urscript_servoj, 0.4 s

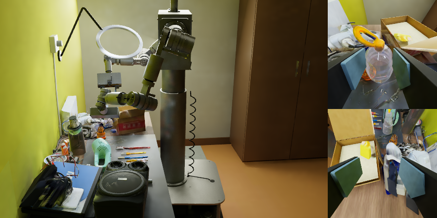R joints 138 -79 -107 -47 64 96 -93, 410 -145 202, -12 68 -72, 98 18 1, 59. L joints -110 -76 146 -75 -79 42 71, 396 94 144, 4 -84 -54, -100 -5 1, 39. Torso joints 123. Base. Camera 64 1986 883, 0 -94 -34, -100 0 0
servoj([2.4164, -1.3823, -1.8685, -0.8144, 1.1147, 1.6724, -1.6159]) # right
rq_move(71) # right
servoj([-1.9128, -1.3288, 2.5400, -1.3158, -1.3841, 0.7244, 1.2349]) # left
rq_move(133) # left
set_torso([0.123])
set_base([0.000, 0.000, 0.0000])

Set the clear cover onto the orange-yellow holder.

rq_move(67) # right
servoj([-1.9298, -1.3662, 2.5626, -1.3324, -1.1881, 0.6234, 0.9802]) # left
rq_move(180) # left
set_base([0.000, 0.000, -0.0005])
